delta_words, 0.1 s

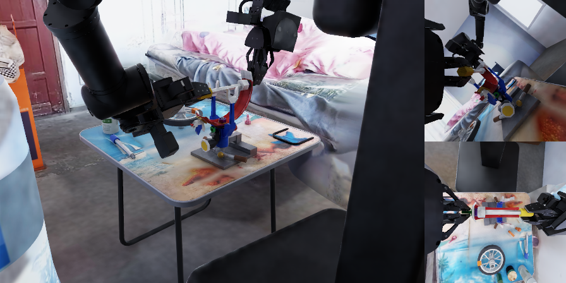R 117 263 1021, -19 97 -16, -62 1 78, 7. L -25 267 913, 79 1 61, -46 66 59, 24. Camera 461, 0 40 92, 100 0 0

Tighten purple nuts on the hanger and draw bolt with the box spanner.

R right 0 close 7 L right 3 away 2 tipaway 0 close 24
